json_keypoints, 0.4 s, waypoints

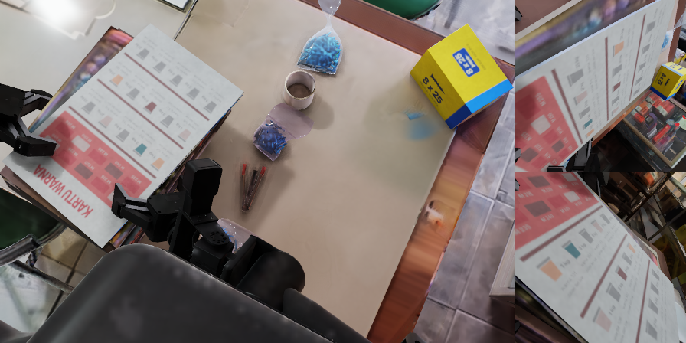R 222 241 132, 33 81 -49, 58 -58 -58, 107. L 233 400 141, 29 -83 -48, -62 -54 57, 107. Camera 158 -4 934, 20 11 -97, 48 -88 0
{"right": {"points": [183.2, 144.0, 190.2, 185.8, 277.9, 168.3, 259.0, 204.6, 95.4]}, "left": {"points": [198.6, 499.3, 198.8, 194.4, 365.4, 177.3, 272.3, 434.4, 105.3]}}

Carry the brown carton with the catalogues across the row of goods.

{"right": {"points": [187.6, 123.0, 245.9, 189.1, 257.9, 231.6, 264.3, 189.7, 156.0]}, "left": {"points": [207.0, 436.6, 235.9, 197.7, 301.9, 222.5, 279.1, 363.3, 147.4]}}
